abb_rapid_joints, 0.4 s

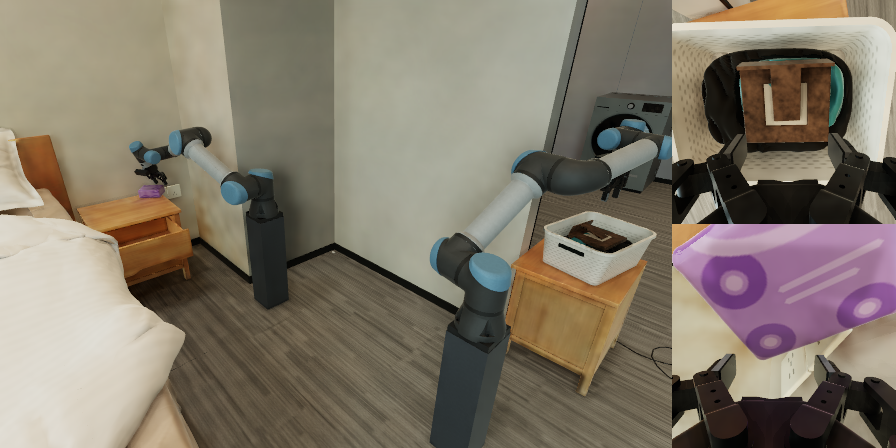R joints -258 -25 46 -116 -115 -104, 209 -1450 533, -39 -18 -90, 42 -91 0, 69. L joints -14 -37 27 -80 -90 -91, -835 666 768, 0 -1 -100, -98 22 -1, 72. Camera 977 1015 1338, -61 -67 -42, -74 67 0
T_ROB_R: MoveAbsJ [-258.1,-25.4,45.6,-116.2,-115.2,-104.0], vmax, fine, tool0;
T_ROB_R: g_MoveTo 69.3;
T_ROB_L: MoveAbsJ [-13.6,-36.6,27.3,-80.5,-89.9,-91.2], vmax, fine, tool0;
T_ROB_L: g_MoveTo 72.1;

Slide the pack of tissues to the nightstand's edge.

T_ROB_R: MoveAbsJ [-258.0,-23.4,45.9,-118.6,-115.1,-104.3], vmax, fine, tool0;
T_ROB_R: g_MoveTo 67.8;
T_ROB_L: g_MoveTo 72.2;
